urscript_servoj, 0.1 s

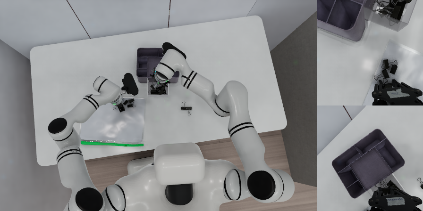R joints 80 112 -116 -47 54 81 92, 415 -10 126, 14 7 -99, -65 -75 -15, 24. L joints -56 -97 -41 -57 -69 68 214, 351 181 20, 0 0 -100, -96 -27 0, 31. Camera 119 28 1183, 17 -2 -98, -13 -99 0
servoj([1.4000, 1.9572, -2.0171, -0.8127, 0.9460, 1.4079, 1.6085]) # right
rq_move(158) # right
servoj([-0.9773, -1.6882, -0.7236, -0.9880, -1.2022, 1.1941, 3.7338]) # left
rq_move(126) # left

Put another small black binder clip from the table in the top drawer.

servoj([1.4926, 2.0194, -2.0021, -0.6279, 0.9565, 1.3144, 1.5139]) # right
rq_move(202) # right
rq_move(128) # left
